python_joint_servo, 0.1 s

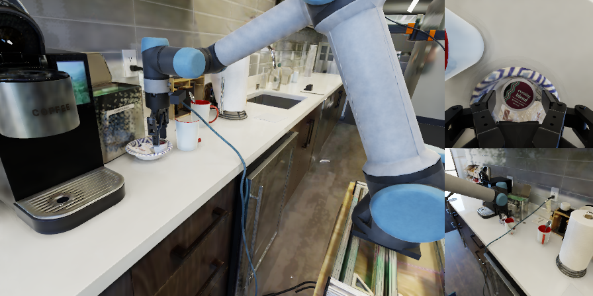R joints -183 -59 87 -117 -90 151, 670 100 67, -1 0 -100, -44 90 0, 62. Camera 124 636 378, 45 -79 -41, -85 -52 6
arm.servo_j([-3.192, -1.033, 1.518, -2.049, -1.572, 2.639])
arm.gripper.move(0.062)

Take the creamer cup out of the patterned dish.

arm.servo_j([-3.193, -1.016, 1.538, -2.086, -1.573, 2.638])
